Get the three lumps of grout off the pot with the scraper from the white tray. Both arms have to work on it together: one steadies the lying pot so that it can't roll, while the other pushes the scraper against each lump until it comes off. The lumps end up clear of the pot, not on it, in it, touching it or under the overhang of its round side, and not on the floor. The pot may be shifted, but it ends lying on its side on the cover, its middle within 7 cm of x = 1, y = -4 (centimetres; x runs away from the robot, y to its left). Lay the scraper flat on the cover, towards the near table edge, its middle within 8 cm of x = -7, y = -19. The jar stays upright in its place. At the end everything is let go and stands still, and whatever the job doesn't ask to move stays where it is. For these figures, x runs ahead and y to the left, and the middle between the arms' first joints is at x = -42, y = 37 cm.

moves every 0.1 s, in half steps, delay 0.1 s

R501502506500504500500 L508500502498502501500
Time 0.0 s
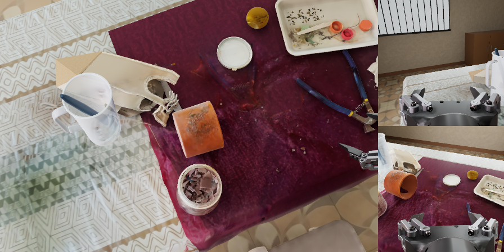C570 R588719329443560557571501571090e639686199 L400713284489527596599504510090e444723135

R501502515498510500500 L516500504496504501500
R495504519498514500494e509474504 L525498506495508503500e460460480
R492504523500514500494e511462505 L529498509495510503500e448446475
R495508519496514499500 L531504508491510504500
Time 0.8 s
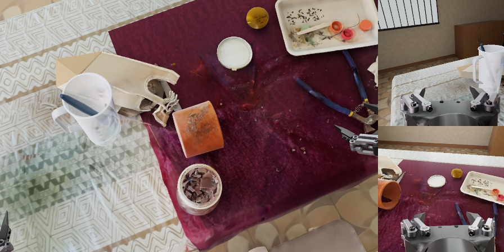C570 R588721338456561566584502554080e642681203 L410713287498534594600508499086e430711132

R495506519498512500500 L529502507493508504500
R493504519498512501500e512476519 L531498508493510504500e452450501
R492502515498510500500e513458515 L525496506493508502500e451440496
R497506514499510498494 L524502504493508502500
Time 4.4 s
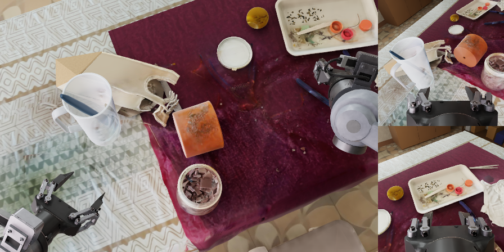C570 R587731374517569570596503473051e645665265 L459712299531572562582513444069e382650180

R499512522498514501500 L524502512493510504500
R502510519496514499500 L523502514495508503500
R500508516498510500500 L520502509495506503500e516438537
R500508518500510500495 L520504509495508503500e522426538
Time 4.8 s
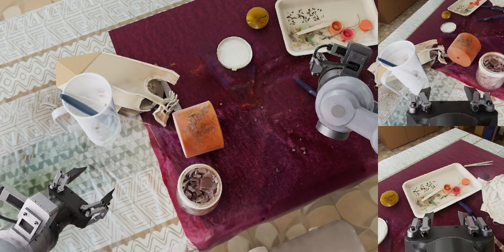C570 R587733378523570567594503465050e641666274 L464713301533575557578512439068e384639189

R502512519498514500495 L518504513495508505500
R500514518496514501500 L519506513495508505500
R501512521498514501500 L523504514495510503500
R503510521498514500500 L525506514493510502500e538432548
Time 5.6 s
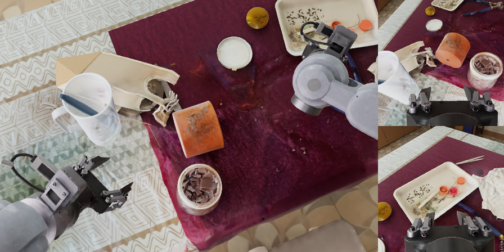C570 R587737386534572560585503448046e633666288 L473715306536580547569511428064e394617207

R501510521500514500500e473486535 L522510518495510503500e542454547
R501508521498512500500 L516508518497508505500
R503508519498514501500 L517508516497508503500
R502510519498514501492 L520510517497508503500
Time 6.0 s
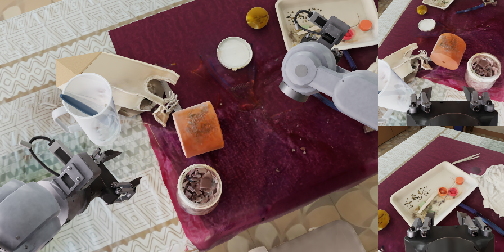C570 R587739390540573556580503440046e628665294 L477717309537583542564510423063e401611216

R502510519498512501492 L518512519497508503500e535478544
R500510518500512502494 L520514519497510503500e537476542
R502510519500512500500 L514514520497510503500
R500512518498512500500e471484528 L516514520497508503500
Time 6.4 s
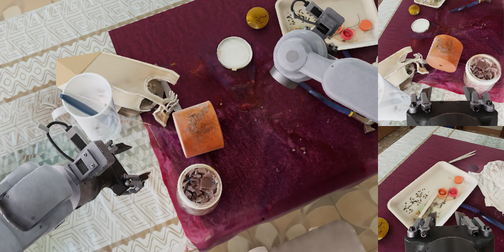C570 R587741394544574552575503433038e623664299 L481720312538584537558510419063e406608224

R502510519498514501500e469482527 L518514521498508501500
R504502517500510500500 L515510516498508501500
R504506516500510500500 L510510517500506502500e524494529
R501510515498512501500 L514512520500508502500e525494531
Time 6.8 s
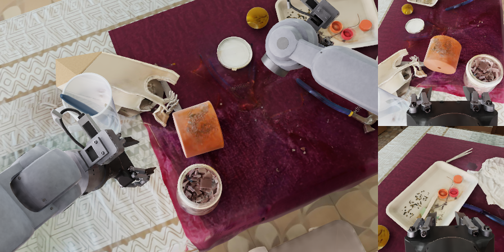C570 R587742397547574548569503428038e618663304 L484722316539585534553510416063e410608231

R500512516498512501500 L512518519497508503500
R502510519500512500500e470488523 L511518523499508504500
R502512517498512500500e468488523 L515516522500508502500
R503508519498512500500 L515516522500508502500
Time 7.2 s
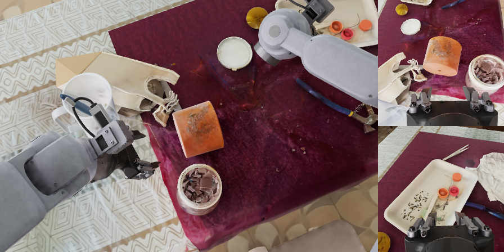C570 R586745400550576542563502422038e613662308 L486726319539587531548509413063e414608237

R504506516500510502500 L512514517500506502500
R502508515500510502492 L510514517500506500500
R500510516500512502492 L510516519500508500500
R498512518500514502494 L509518521500508502500
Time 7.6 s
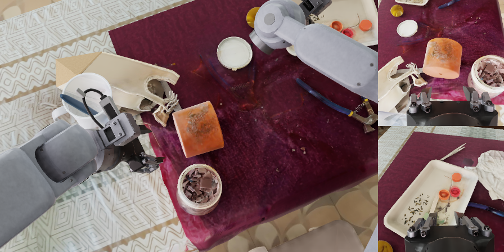C570 R586747404552576538557502418031e607663311 L488729323540587529543510410063e416610242

R500512516498514501500 L511518523500508502500
R500510516498512500500 L511516521500508502500
R500508516500510500500 L510516519501506502500e497526522
R501508513500510502500 L508514518502506500500e491528518
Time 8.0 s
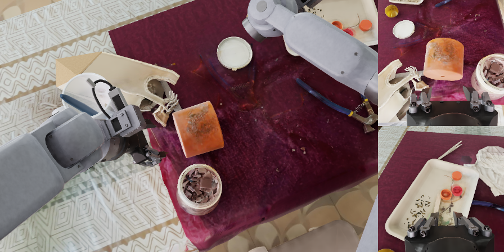C570 R586749407555577533550501413030e601664315 L490733327539588526538511408063e418613247

R502506509500506502500 L507508512
R500506510500506500500 L503506511500502500500
R498508510498508501500 L508508510500504500500
R498508510498508501500 L507510512500504500500e496522516
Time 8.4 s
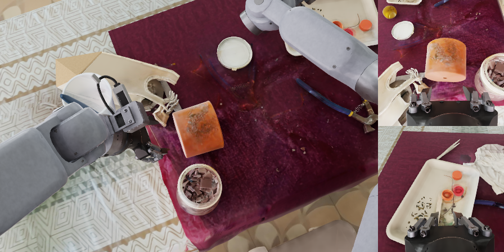C570 R586751409556577530546501411030e597666317 L491735329540588526536510407063e418616250

R503506511500508500500 L505510512500504502500e493524513
R500506508500508500500 L506508510
R498506508500506502500 L505506512500502500500
R498504508500506502500 L504506509500504500500
